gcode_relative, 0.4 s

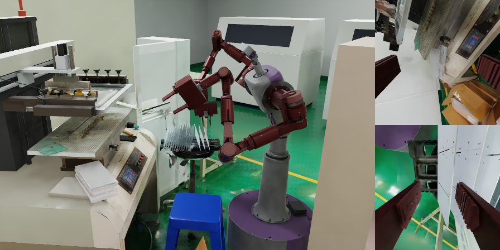R 278 -420 18, -9 0 -100, 99 -11 -9, 41. L 571 260 369, 84 -9 -54, -53 -36 -77, 91. Camera 651 1776 822, -10 -93 -34, -99 11 0

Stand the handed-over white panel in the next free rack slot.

T1 G91 G1 X1.7 Y0.1 Z19.8 A0.0 B0.0 C0.0 S42.2
T2 G91 G1 X0.0 Y0.0 Z0.0 A0.0 B0.0 C0.0 S92.0
